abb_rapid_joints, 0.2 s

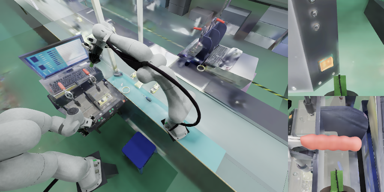R joints 27 42 -10 -54 52 94 -95, 635 72 356, -24 67 -70, 94 35 2, 0. L joints -39 -5 31 -172 37 158 27, 260 346 11, -7 19 -98, -94 -34 0, 0. Camera -204 11 1035, 47 -24 -85, -45 -89 0
T_ROB_R: MoveAbsJ [27.0,42.5,-9.6,-54.0,51.6,94.4,-94.7], vmax, fine, tool0;
T_ROB_R: g_MoveTo 0.0;
T_ROB_L: MoveAbsJ [-39.0,-4.8,30.8,-172.1,37.2,157.7,26.8], vmax, fine, tool0;
T_ROB_L: g_MoveTo 0.3;

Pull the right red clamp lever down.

T_ROB_R: MoveAbsJ [27.1,46.9,-9.2,-48.4,51.2,93.8,-92.4], vmax, fine, tool0;
T_ROB_R: g_MoveTo 0.2;
T_ROB_L: MoveAbsJ [-39.1,-4.4,30.5,-172.0,37.1,157.6,26.1], vmax, fine, tool0;
T_ROB_L: g_MoveTo 0.2;
